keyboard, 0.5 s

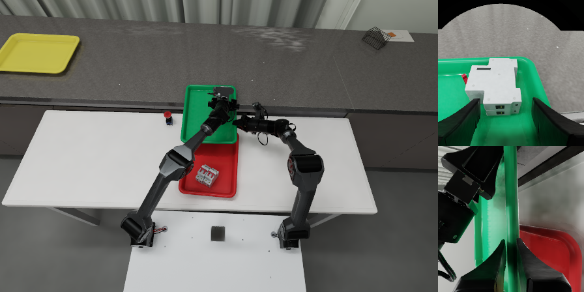R 98 882 609, -81 44 39, 48 88 -1, 11. L 46 869 737, 9 51 85, 99 0 -10, 63. Camera 1001, 2 87 48, 100 -2 0

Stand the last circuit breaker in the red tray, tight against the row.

R> x11 L> x56
